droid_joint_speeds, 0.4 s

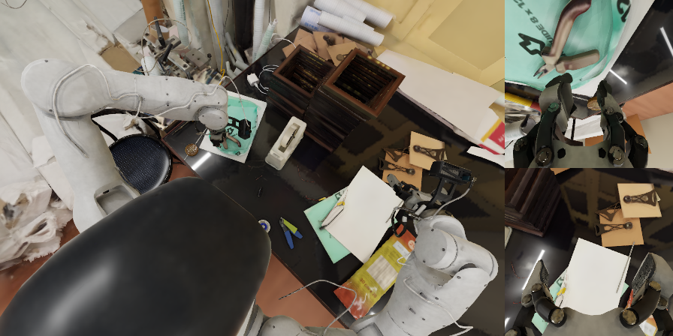R joints -28 -31 68 -99 -21 7 75, 560 -353 214, 78 21 -59, 26 -97 0, 120. L joints 125 51 -124 -108 -25 -12 -66, 368 256 50, -6 8 -99, -82 -57 0, 31. Camera 179 -47 786, 23 16 -96, 59 -81 1

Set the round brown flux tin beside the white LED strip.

[0.00, 0.00, 0.00, 0.00, 0.00, 0.00, 0.00, 0.00, -0.43, -0.51, 0.35, -0.36, -0.29, 0.95, -0.02, 0.73]
